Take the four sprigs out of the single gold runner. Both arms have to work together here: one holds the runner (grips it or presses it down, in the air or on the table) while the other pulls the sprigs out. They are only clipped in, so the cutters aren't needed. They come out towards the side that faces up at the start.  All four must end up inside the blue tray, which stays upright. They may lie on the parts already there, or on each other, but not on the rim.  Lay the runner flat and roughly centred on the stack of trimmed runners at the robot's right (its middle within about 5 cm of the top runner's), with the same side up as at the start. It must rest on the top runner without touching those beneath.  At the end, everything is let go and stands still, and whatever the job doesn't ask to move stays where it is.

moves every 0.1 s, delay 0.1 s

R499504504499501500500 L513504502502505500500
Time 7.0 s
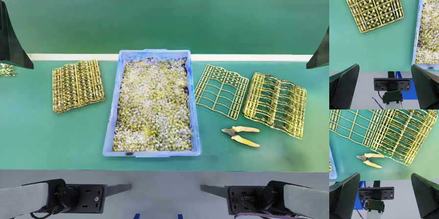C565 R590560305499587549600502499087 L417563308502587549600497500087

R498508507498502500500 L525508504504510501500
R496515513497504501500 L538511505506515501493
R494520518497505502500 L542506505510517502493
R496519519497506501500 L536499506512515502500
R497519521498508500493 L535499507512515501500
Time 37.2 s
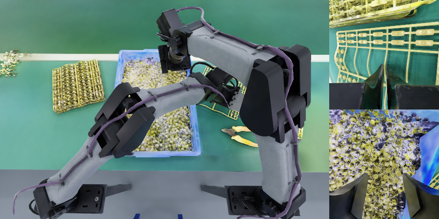C565 R510625354489586549598502519059 L568637325575566507462551423004

R504466504500502501500
R515451500498503500500
R533464495495506499500
R546481491492508499500
R558493490490510499500
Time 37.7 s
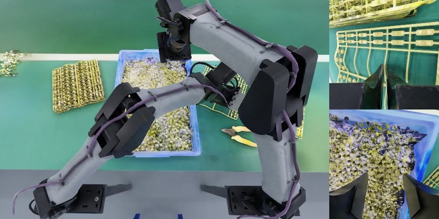C565 R513615358489585551599503516059 L568637325575566507462551423004

R559491490491510500500
R553483491493509502500
R546480490494508504500
R544480489494508504500
R545483488493508504500
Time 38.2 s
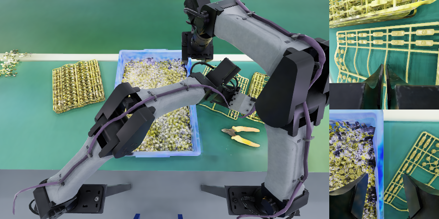C565 R535616359498589545600502500059 L568637325575566507462551423004

R546486488493508504500
R547487487492508504500
R546486486492508504500
R545485486493508504500
R544483487494508504500
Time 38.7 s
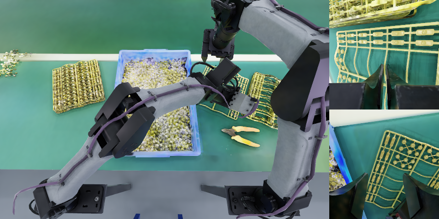C565 R554617360503592539599503486059 L568637325575566507462551423004

R543483489494508504500
R542482490494507504500
R540490491494508504500
R539503490492509504500
R533515488489508504500
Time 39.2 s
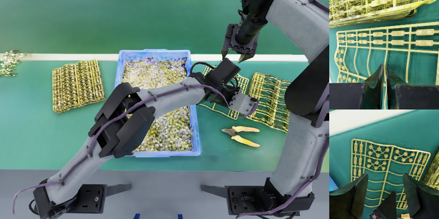C565 R572614360507593536596504472059 L568637325575566507462551423004

R523524489489508504500
R512529489490507504500
R505528488491506505500
R503526488492505504500
R504525490492505504500
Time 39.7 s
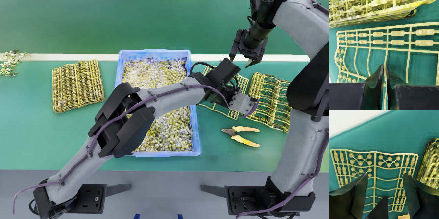C565 R579620359508595530593503463059 L568637325575566507462551423004

R504524492493504504500
R503521494494503504500
R502518494495503503500
R501516495496503503500
R500517495496503503500
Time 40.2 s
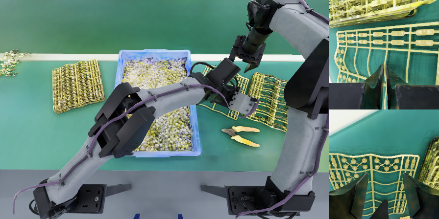C565 R580625358509596525591502460059 L568637325575566507462551423004

R501518494496503503500
R501516494496502503500
R501513494496501503500
R501510495496501503500
R501510495496501503500
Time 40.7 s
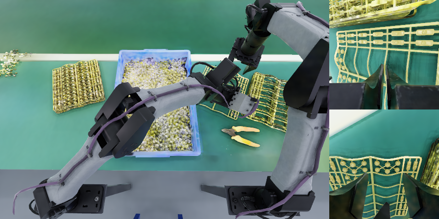C565 R580628358509596525591503458059 L568637325575566507462551423004

R501509495496501503500
R501508495497501503500
R501505495497500502500
R500502496
R499502496
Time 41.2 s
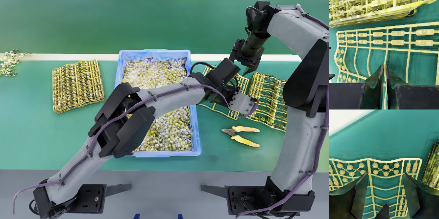C565 R580630358508597523590503457059 L568637325575566507462551423004

R498501498
R499500498
R500499498
R500498498
R500498498
R500498498
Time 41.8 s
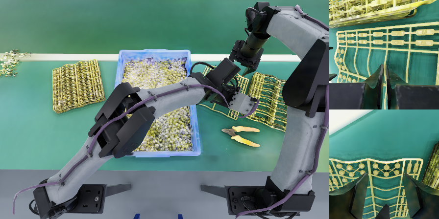C565 R580630358507597522590503457059 L568637325575566507462551423004

hold
hold
hold
R500498501
R500498501
R501505503
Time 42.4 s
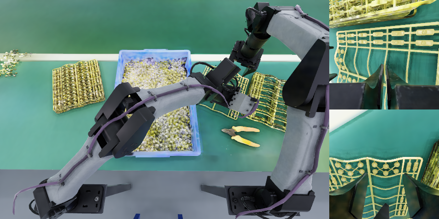C565 R580630357507597522590503457059 L568637325575566507462551423004

R502512504499500501500
R502518504
R502523503498500501500
R502522501498500502500
R502520502
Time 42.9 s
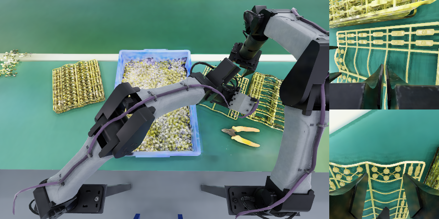C565 R580634357506598519590502457059 L568637325575566507462551423004

R502516503
R502516502
R502516502
R502515502
R502515502
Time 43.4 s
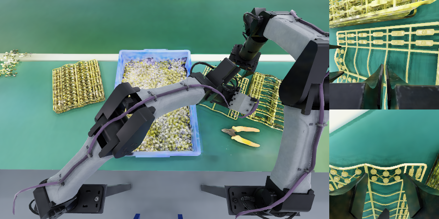C565 R580635357505598518590503456059 L568637325575566507462551423004

R502515502
R502515502
R502514502499500499477
R502514502499500498477
R502514502499500498484
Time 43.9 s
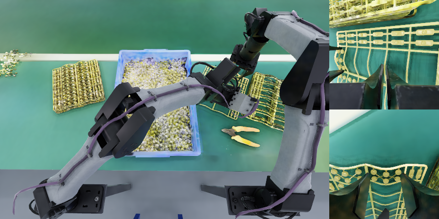C565 R581635357503598519590505456047 L568637325575566507462551423004

R501513502500500498489
R501513502500500498489
R500513502500500498489
R500504502
R500494502
R500486502
R500478502
R501468503
R501458503
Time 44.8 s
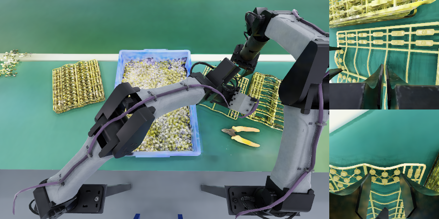C565 R581633358503598518590505456047 L568637325575566507462551423004

R500465501
R500480493497500498490
R500494488494500498490
R500497489495500498490
R500495492497500498490
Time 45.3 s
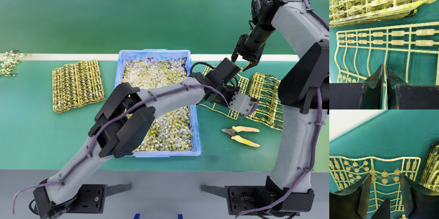C565 R581626360503598520590506457047 L568637325575566507462551423004

R500493493
R501493495
R501493497
R501493499
R500493501
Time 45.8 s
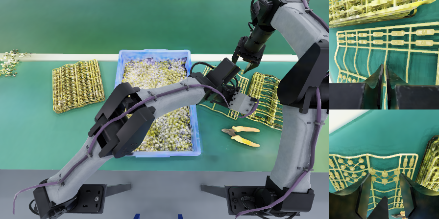C565 R581626358505598517590503456047 L568637325575566507462551423004

R500494502
R500494502
R500494502
R500494502
R499494502
R500494502
R500495502
R500495502
R500495502
R500496502
R500497502
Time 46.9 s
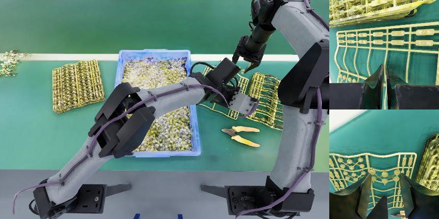C565 R581625358505598518590503456047 L568637325575566507462551423004

R499499501
R499500501
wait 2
R495488498501497500490
R491475496502493500490
R472464491504487499490
R453458486505482499490
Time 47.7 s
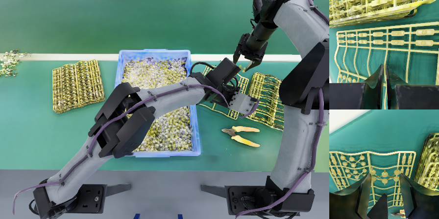C565 R581621358505598520590504458047 L568637325575566507462551423004

R443471483504481499490
R444490483501483499490
R452509487499486499490
R469517494499491499490
R470515497501492499490
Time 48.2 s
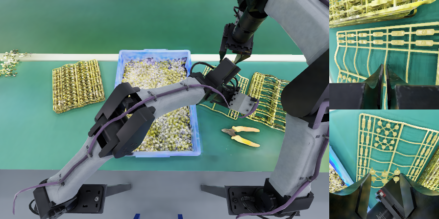C565 R560609352501596527597506478047 L568637325575566507462551423004

R465508499503491499490
R458503499505489499490
R464503500505491499490
R464505498504492499490
R465506498504492499490
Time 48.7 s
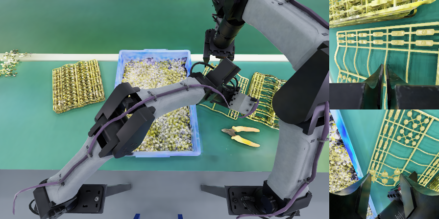C565 R545610349497596529599506491047 L568637325575566507462551423004

R460507498504491498490
R466507498504492499490
R464507498504492499490
R464507499504493499490
R459507498505492499490
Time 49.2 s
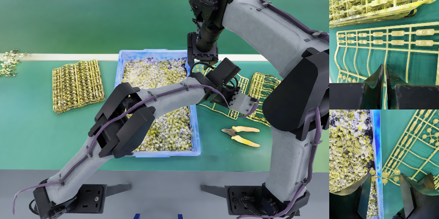C565 R531610347495595532600505503047 L568637325575566507462551423004

R465507500504493499490
R462510502505493499490
R461513504505492499490
R458518504505491499490
R463536503503493499490
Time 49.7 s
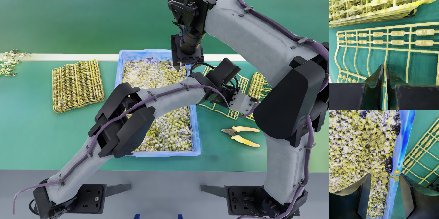C565 R516607343490592537599504515047 L568637325575566507462551423004

R473555505501496498490
R486558507499499497490
R494561507498500497490
R496558509
R497548507499501498514
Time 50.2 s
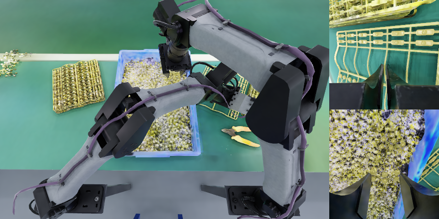C565 R510617343489592538598504520047 L568637325575566507462551423004

R497539507499501498512
R498532506499501498509
R499532504
R500532502497501497500
R500532501497501497500
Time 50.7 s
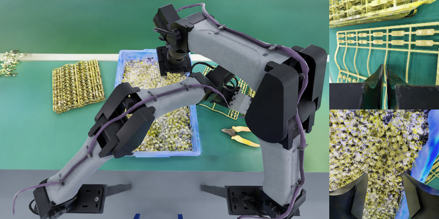C565 R509619344488591540598505519059 L568637325575566507462551423004

R501517500497501497500
R501494499498500498500
R509465502499503500500
R519444505499505501500
R534456504497509500500
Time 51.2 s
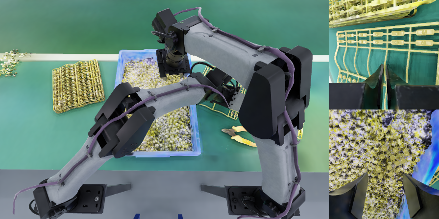C565 R509620346489591539598503519059 L568637325575566507462551423004

R549477501493512499500
R558495497490514498500
R544494495492510499500
R539493495493509500500
R538490495494509501500
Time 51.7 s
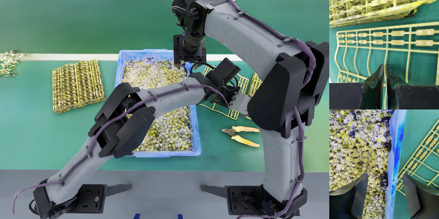C565 R526614352496593538600503504059 L568637325575566507462551423004

R543489497494511502500
R535489495495509502500
R537489496495510503500
R536488495495510503500
R541488496494511503500
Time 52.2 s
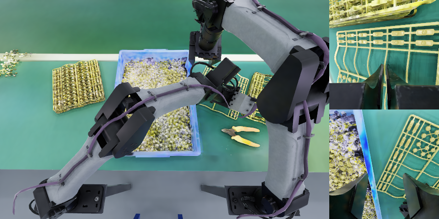C565 R538615355501594535600502493059 L568637325575566507462551423004

R533488495495509503500
R533493497495511504500
R531501498494512504500
R534506500494514504500
R529516499493514504500
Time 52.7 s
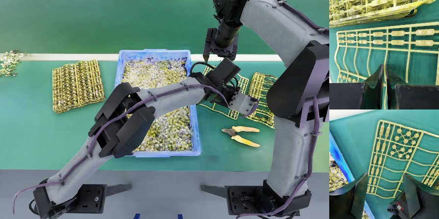C565 R553615357505595532598503479059 L568637325575566507462551423004

R521524496493513504500
R510525494493510504500
R505523493494508504500
R503520496496507503500
R502517497497506503500
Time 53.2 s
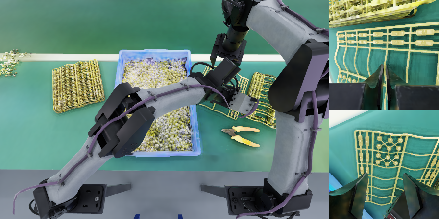C565 R560623357508596525594502465059 L568637325575566507462551423004

R502514499498506503500
R502513499498505503500
R502513499498505503500
R503514498497505502500
R503514498497505502500
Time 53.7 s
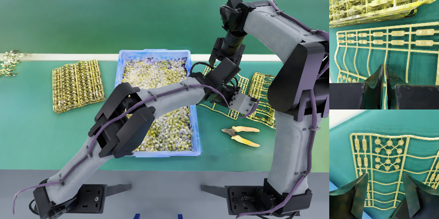C565 R560627357508597524592502461059 L568637325575566507462551423004

R503511498497504502500
R503508497498503502500
R503505497498503502500
R503503497498502502500
R502501498499502502500
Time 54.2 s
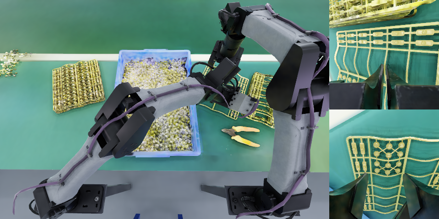C565 R560629357508597523591502459059 L568637325575566507462551423004

R502501498
R502501498
R500501498
R499501498
R498500498
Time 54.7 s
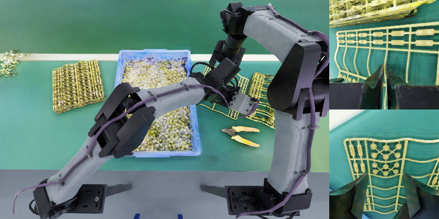C565 R562629357508597523590503457059 L568637325575566507462551423004

R498500498
R499500498
hold
hold
hold
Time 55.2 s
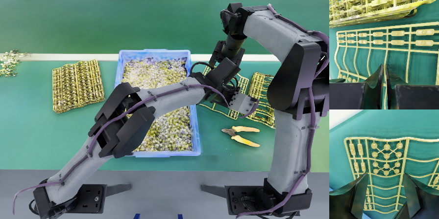C565 R561630356507597522590503457059 L568637325575566507462551423004

hold
R501506501499500500500
R503513503
R502519503498500501500
R502523502497500501500
R502522503497500501500
R502518503498500502500
R501515504
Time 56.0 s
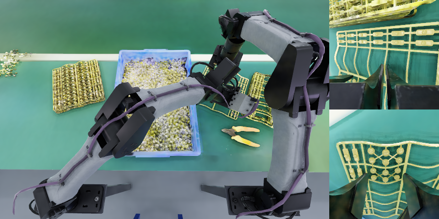C565 R562635356506598519590503457059 L568637325575566507462551423004

R501516504
R501516504
R501516504
R502515504
R502515504
R501516504
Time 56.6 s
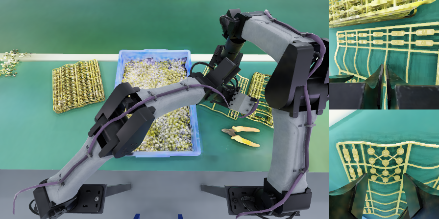C565 R562635356504598519590504457059 L568637325575566507462551423004

R501515504500500499477
R501514504500500498477
R502515503499500498484
R501514503500500498489
R501514503500500498489
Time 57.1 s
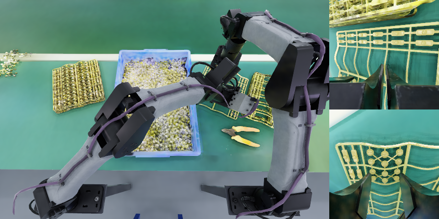C565 R562635356504598518590505456047 L568637326575566507462551423004

R501514503500500498489
R501504503
R501494503
R501486503
R501479503
R501468503
R501458503
R501460502503500499490
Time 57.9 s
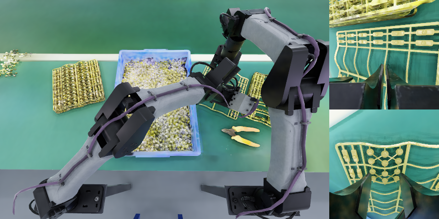C565 R562632358504598517590504456047 L568637326575566507462551423004

R501468498
R502482489497500498490
R502484489497500498490
R502483492
R502485492
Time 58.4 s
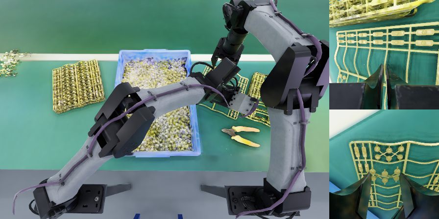C565 R561628359504598519590505456047 L568637326575566507462551423004

R502487494
R502490495
R501490498
R501491500
R500491501
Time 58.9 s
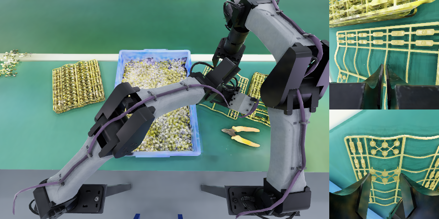C565 R562627357505599516590502456047 L568637326575566507462551423004

R500492502
R500492503
R500492503
R500492503
R499493502
R499495501
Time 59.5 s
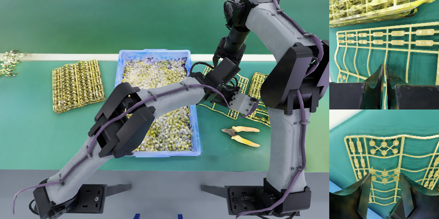C565 R562625357506598517590503456047 L568637326575566507462551423004

R499497501
hold
R500502500
R500503500
R500503500
R500503500
R500502500
R500502500
R500502500
R500502500
R496491500502496500490
R492479500504492499490
R480468499507486499490
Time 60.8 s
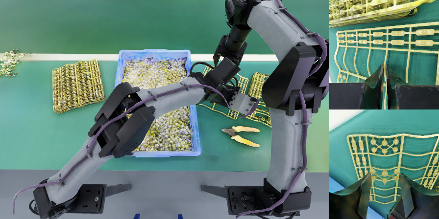C565 R562624357505598519590503456047 L568637326575566507462551423004

R467460498510480498490
R455468498511478498490
R451481498510479497490
R454495502509482497490
R457503506509484497490
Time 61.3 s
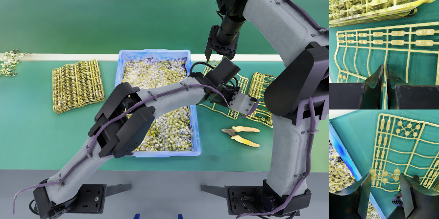C565 R546611354501595530597506478047 L568637326575566507462551423004

R458503508510484497490
R457499508512484498490
R454494509513484499490
R452492510514484499490
R452492511514484499490
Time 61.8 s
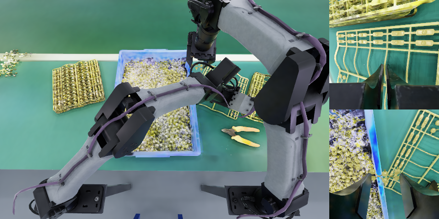C565 R529614353497593537600505496047 L568637326575566507462551423004

R453496510513484499490
R453500509513483498490
R458503510512484498490
R467519510510488498490
R476532511507492499490
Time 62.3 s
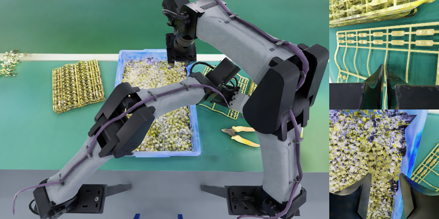C565 R512613353489588546599504515048 L568637326575566507462551423004

R487539510505495499490
R491535512505497500490
R492525513505497500514
R492515513505497500511
R492511512505497500509
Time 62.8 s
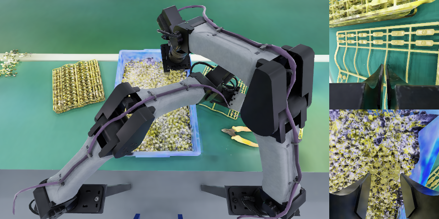C565 R511622353489587547599504517059 L568637326575566507462551423004

R494512509503497499500
R495513507502498499500
R495513506502498499500
R496499504
R497487502
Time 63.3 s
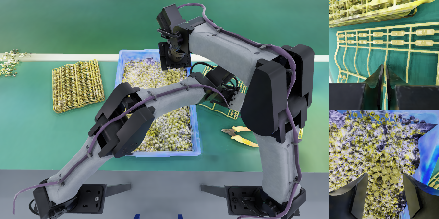C565 R510622355487585550598504518058 L568637326575566507462551423004

R513474503498502499500
R529463504496506499500
R545475502494510498500
R556489500492512498500
R561500498491514498500
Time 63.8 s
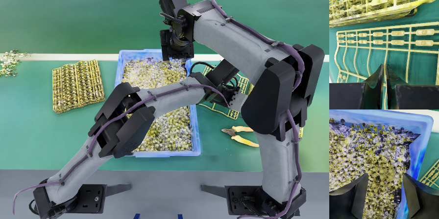C565 R514612359488584553599504515058 L568637326575566507462551423004

R546498495492511499500
R541493494494510500500
R540489496495511502500
R546488497495513502500
R541487496496512503500
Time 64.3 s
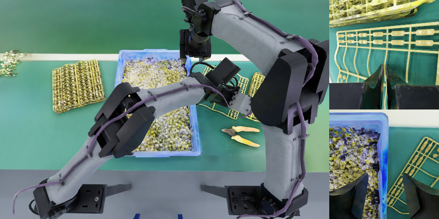C565 R532616362498588547600502501058 L568637326575566507462551423004

R542486496496512503500
R541486495496512503500
R544485495495513504500
R536485495496511504500
R536489496496513504500
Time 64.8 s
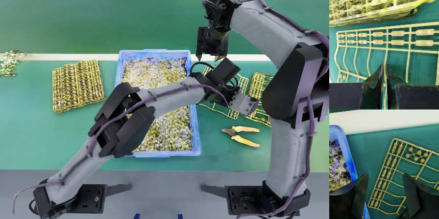C565 R550616364505590544599501487058 L568637326575566507462551423004

R534495497496514504500
R538501498495516505500
R529502497495513504500
R523515496494513504500
R513526494493511504500
